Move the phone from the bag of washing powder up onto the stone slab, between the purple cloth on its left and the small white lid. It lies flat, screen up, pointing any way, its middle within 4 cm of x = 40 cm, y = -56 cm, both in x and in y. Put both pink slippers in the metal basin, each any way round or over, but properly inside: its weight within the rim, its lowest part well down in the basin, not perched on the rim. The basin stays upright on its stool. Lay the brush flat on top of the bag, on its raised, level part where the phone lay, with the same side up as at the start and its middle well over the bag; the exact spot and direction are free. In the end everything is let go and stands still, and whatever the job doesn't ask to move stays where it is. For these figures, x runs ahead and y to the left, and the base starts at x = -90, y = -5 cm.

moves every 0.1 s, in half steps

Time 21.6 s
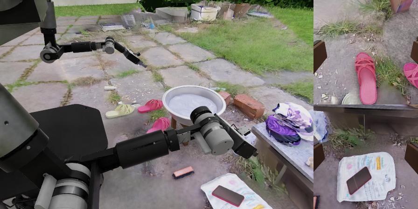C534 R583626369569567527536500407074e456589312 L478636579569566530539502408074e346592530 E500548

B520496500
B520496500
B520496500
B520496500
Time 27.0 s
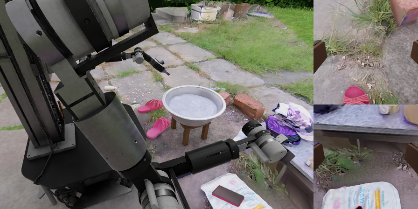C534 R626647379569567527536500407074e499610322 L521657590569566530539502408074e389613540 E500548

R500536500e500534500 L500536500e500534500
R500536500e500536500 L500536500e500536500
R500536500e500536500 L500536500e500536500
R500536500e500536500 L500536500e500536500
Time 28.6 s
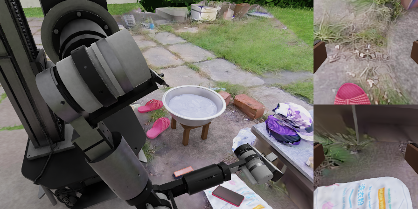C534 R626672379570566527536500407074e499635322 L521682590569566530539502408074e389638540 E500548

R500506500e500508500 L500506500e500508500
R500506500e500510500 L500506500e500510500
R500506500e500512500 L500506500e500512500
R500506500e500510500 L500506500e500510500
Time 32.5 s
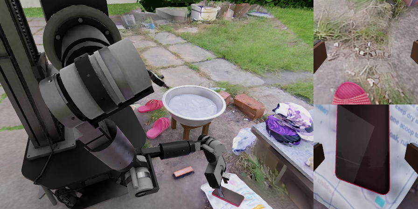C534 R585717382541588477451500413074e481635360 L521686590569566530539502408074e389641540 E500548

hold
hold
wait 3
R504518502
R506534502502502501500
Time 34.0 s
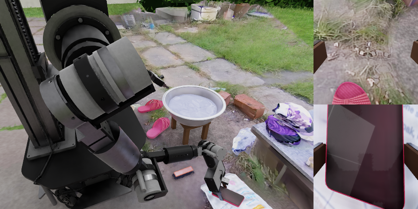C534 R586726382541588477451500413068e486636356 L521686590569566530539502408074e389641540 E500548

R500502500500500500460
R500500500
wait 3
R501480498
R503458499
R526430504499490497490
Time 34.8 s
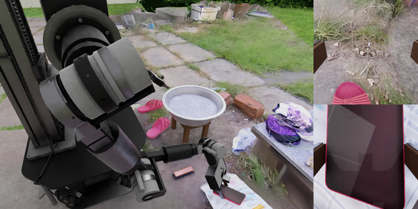C534 R587720382541588478452500412068e485636356 L521686590569566530539502408074e389641540 E500548

R546410508500480496490
R562398508499476493490
R568392509499474493490e536504471
R562386506499472491490e539504468
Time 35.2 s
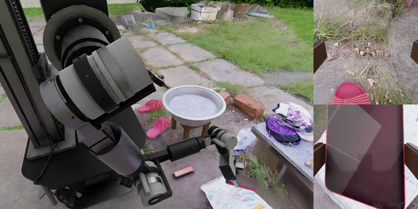C534 R599698384549586485470501405068e490636352 L521686590569566530539502408074e389641540 E500548

R558382500499472491490
R561386504499470491490
R570390507498464488490
R583402513498466490490
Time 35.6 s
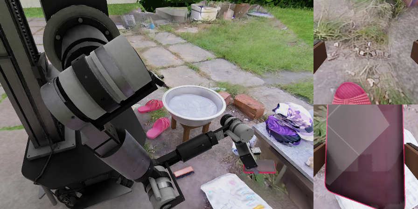C534 R613674386556583498495501400068e500635347 L521686590569566530539502408074e389641540 E500548

R595412517498470490490
R603418523499472491490
R607426524499476493490
R602434525499480493490
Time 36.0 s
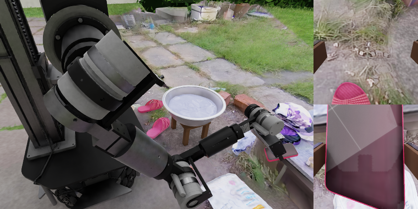C534 R634658391560579509515499401068e519628346 L521686590569566530539502408074e389641540 E500548

R596440524500482496490
R571458516499486497490
R549470512500490496490
R524486505
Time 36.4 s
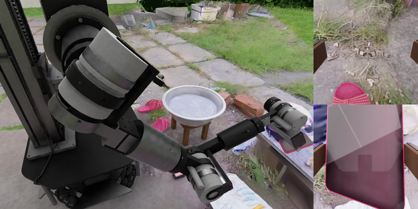C534 R648650394561578514525498403068e531621347 L521686590569566530539502408074e389641540 E500548

R506496500
hold
hold
R518514503500500506490
R538526507498500514490
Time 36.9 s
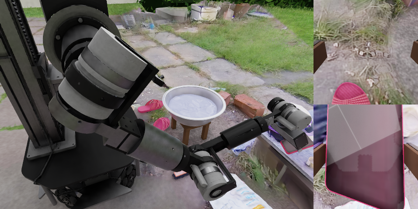C534 R651652394558580514525499403068e534618348 L521686590569566530539502408074e389641540 E500548

R550540510497502518490
R556554510496502520490
R534550507498500510490
R510544502
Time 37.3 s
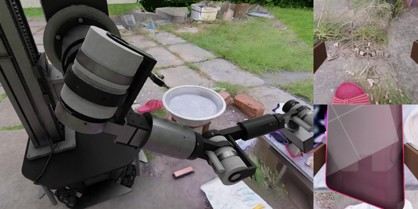C534 R659663397551585512524499403068e545607352 L521686590569566530539502408074e389641540 E500548

R500540500
R500528500
R500514500500500500514
R498504499500500500507
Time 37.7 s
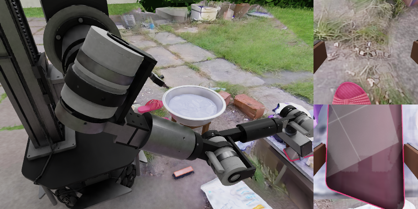C534 R659667397550585512525499403073e545608352 L521686590568566530539502408074e389641540 E500548

R498500499500500500505
hold
hold
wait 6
R500482500
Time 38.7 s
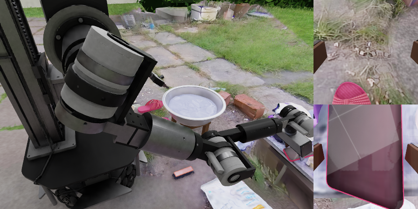C534 R659667397550586512525499403075e544608352 L521686590568566530539502408074e389641540 E500548

R500462500
R481466505499500502500
R458476508
R422500515498496506500
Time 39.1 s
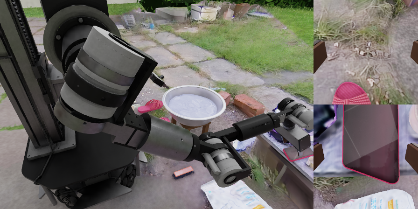C534 R652661398549587512525499403075e540612352 L521686590568566530539502408074e389641540 E500548

R395520519496494509500
R383536521498494510500
R379546521499494508500
R377552521497496507500
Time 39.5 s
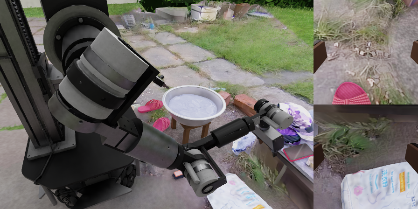C534 R627668402542590512530499404075e525623352 L521686590568566530539502408074e389641540 E500548

R378552519497496507500
R378552519500496506500
R378554519500498506500
R378556519498498506500
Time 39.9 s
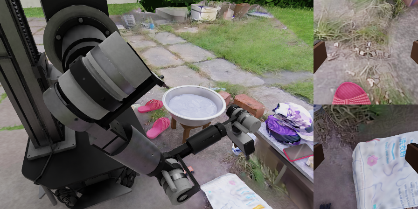C534 R601679406538592512532499405075e506633351 L521686590568566530539502408074e389641540 E500548

R378556519498496504500
R378556517498496506500
R378556517498498506500
R378556519500496506500
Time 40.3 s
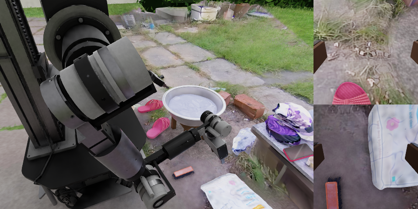C534 R576690410535593511534499406075e486638349 L521686590568566530539502408074e389641540 E500548

R378556519499496508500
R378558517497496507500
R378558517497494507500
R384564515498494510500
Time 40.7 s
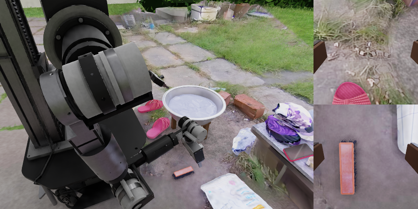C534 R550703413529595511538499408075e469639346 L521686590568566530539502408074e389641540 E500548

R388568514497494512500
R423578514496496509500e476502486
R455588514e500504489
R486572507
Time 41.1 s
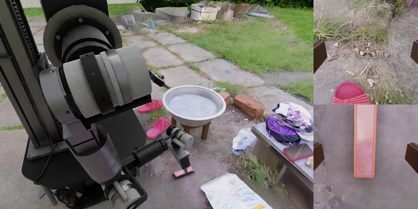C534 R536719416524597510540500408075e464640344 L521686590569566530539502408074e389641540 E500548

R502552505
R506526502
R502506501
hold
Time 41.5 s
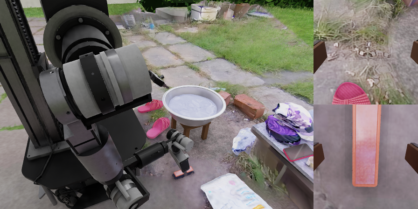C534 R537724417524597510540499409075e465640345 L521686590569566530539502408074e389641540 E500548

hold
R506518500502502501488
R512536503502506501488
R511536500500504500495
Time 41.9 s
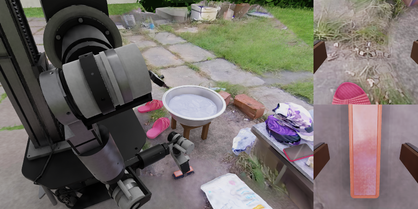C534 R538729417524597510538500408065e467640345 L521686590569566530539502408074e389641540 E500548

R507532503
R507526503
R506520502
R504512502500502500460
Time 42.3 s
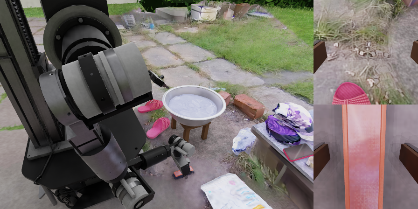C534 R539734417524597510538500408053e470640346 L521686590569566530539502408074e389641540 E500548

R502504501500502500460e511502494
R500500500500500500460e509502493
R501500498500498500470
R500500500500500500472
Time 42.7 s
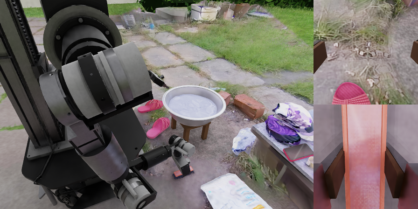C534 R539734418524597510538500407028e471640346 L521686590569566530539502408074e389641540 E500548

R500500500500500500473
R500500500502500501473
hold
hold
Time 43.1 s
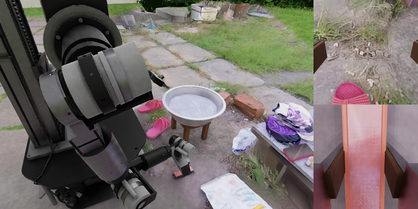C534 R539734417524597510538501407028e471640346 L521686590569566530539502408074e389641540 E500548

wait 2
R499480502
R498460506
R508444538
R516434565
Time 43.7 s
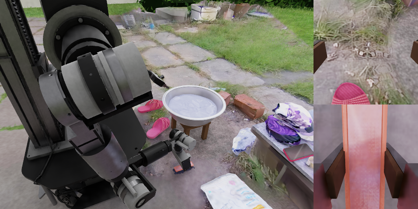C534 R540725422523597510538500407028e471639349 L521686590569566530539502408074e389641540 E500548

R530432579
R538434581
R557432545e566488534
R572432510e573494506
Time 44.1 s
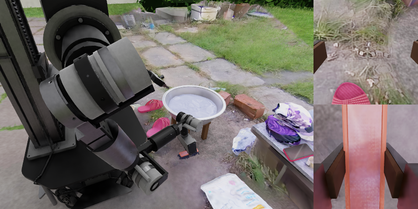C534 R549711434523597510538501407028e481636358 L521686590569566530539502408074e389641540 E500548

R585442468
R589450441
R586476418498500499490
R580496405
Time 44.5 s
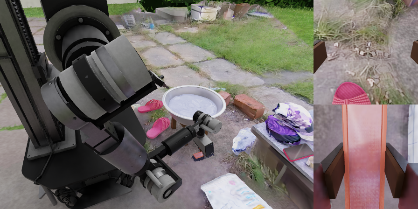C534 R567703421523597510539500408028e492637351 L521686590568566530539502408074e389641540 E500548

R571512395
R566522393
R560532391
R558536392
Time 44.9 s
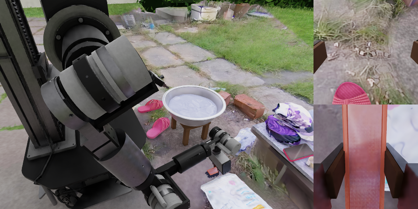C534 R581708398524597510539500408028e498638337 L521686590568566530539502408074e389641540 E500548

R550538400
R545536406
R533528431
R521518455
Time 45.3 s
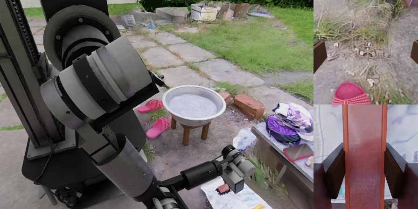C534 R589714382524597510538500408028e501638327 L521686590569566530539502408074e389641540 E500548

R509508478
R503502493
hold
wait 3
R500516500
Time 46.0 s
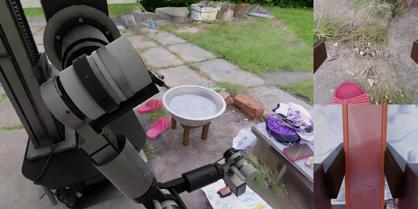C534 R590716380524597510538500408028e502638326 L521686590569566530539502408074e389641540 E500548

R500532500
R497534501
R497530501
R498524499
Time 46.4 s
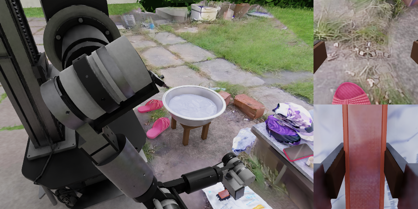C534 R590722380524597510538500408028e502638327 L521686590569566530539502408074e389641540 E500548

R500520500
R499510502500500500522
R499502502500500500522
R500500500501500498514
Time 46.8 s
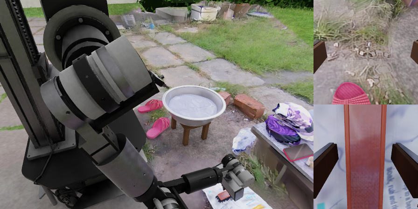C534 R590724380524597510538500408049e502638327 L521686590569566530539502408074e389641540 E500548

hold
hold
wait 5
R500482500
R500462500
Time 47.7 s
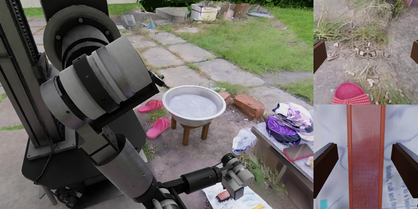C534 R590721380524596510538500408049e501638326 L521686590569566530539502408074e389641540 E500548

R489436495
R478416491
R469414485
R464418483
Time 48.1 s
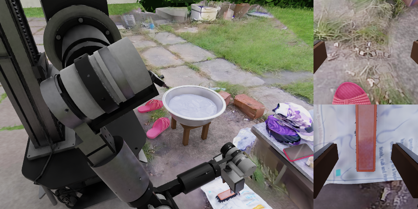C534 R584704378524596510538500408049e497639322 L521686590568566530539502408074e389641540 E500548

R471440486
R480460490
R489480495
R498496499
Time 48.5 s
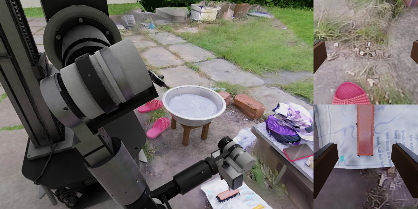C534 R581696376524596510538500408049e495639320 L521686590568566530539502408074e389641540 E500548

hold
hold
L494502498496490500500
L487502495488482502500
L478502491480468502500
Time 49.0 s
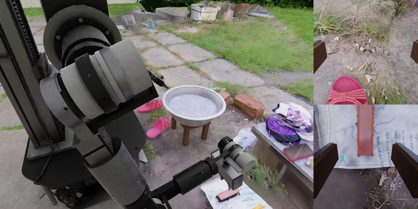C534 R581696376524596510538500408049e495639320 L519687589564569533549497413074e392641534 E500548

L470502490474456505500
L463508489470450505500
L458510491467446501500e539494442
L459512494466446503500e535494469
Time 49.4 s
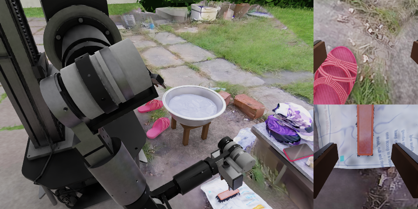C534 R581696376524596510538500408049e495639320 L510689588548580537578481440074e401640519 E500548

L461514499468448504500
L465516501468446504500
L465520501468446504500e542494502
L466524503468446504500e531498526
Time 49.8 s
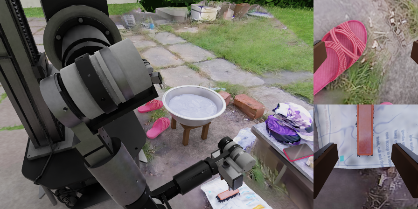C534 R581696376524596510538500408049e495639320 L501693588530590532595475483074e411638515 E500548

L465528507467446506500
L469530507468446504500
L472532506468446504500e531494534
L476534505468446504500e524498551
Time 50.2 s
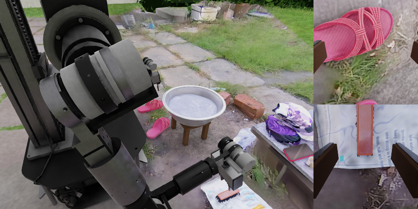C534 R581696376524596510538500408049e495639320 L494700589515597518594480529074e419637520 E500548

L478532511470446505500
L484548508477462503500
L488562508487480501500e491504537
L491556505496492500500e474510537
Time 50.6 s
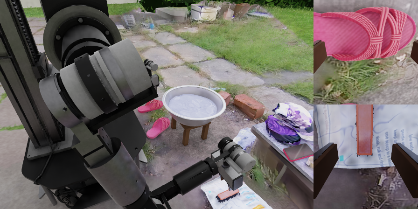C534 R581696376525596510538500408049e495639320 L491711590511599507584487553074e422636527 E500548

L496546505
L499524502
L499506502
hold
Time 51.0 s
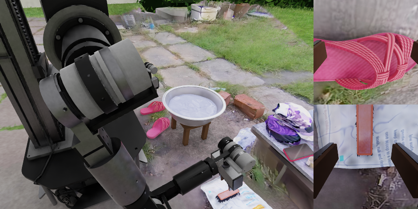C534 R581696376525596510538500408049e495639320 L491715591510599507584488553074e420637529 E500548

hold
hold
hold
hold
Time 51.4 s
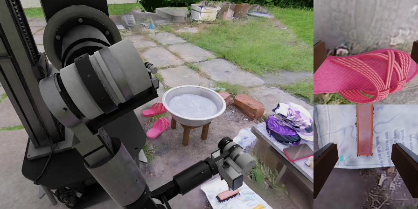C534 R581696376525596510538500408049e495639320 L491715591510599507584488553074e421637529 E500548

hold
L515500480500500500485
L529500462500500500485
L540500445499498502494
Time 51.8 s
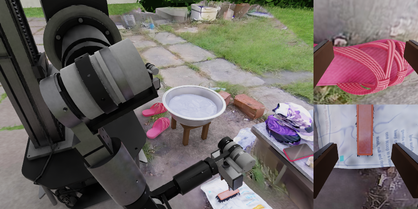C534 R581696376524596510538500408049e495639320 L495715585510599507584488554061e422636526 E500548

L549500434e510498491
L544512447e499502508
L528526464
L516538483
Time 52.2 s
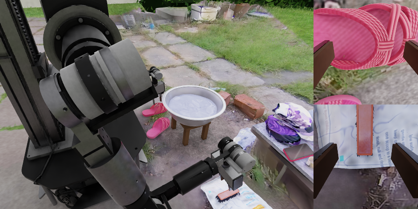C534 R581696376525596510538500408049e495639320 L503719575510599507583488554061e424636526 E500548

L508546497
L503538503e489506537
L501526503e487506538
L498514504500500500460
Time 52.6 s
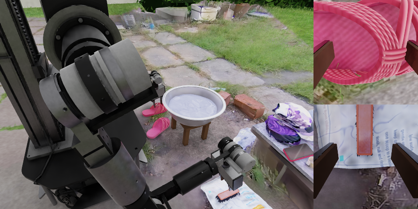C534 R581696376525596510538500408049e495639320 L504726576510599506583488554050e423636531 E500548

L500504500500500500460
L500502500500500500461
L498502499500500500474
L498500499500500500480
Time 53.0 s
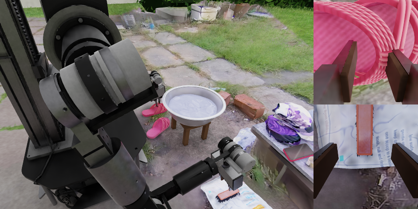C534 R581696376525596510538500408049e495639319 L504726576510599507583488554020e423636531 E500548

L500500500500500500480
L500500500500500500481
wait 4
L500478500
L499458497
L505424493498504499490
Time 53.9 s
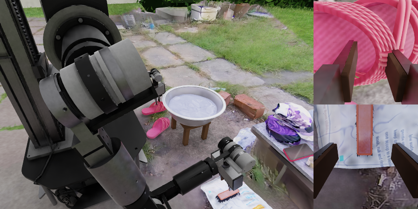C534 R581696376525596510538500408049e495639319 L504719575509599506583489554020e423636531 E500548

L511396489498510499490e495502511
L519382486497512497490e501500520
L519376486496512498490
L521372485496514498490
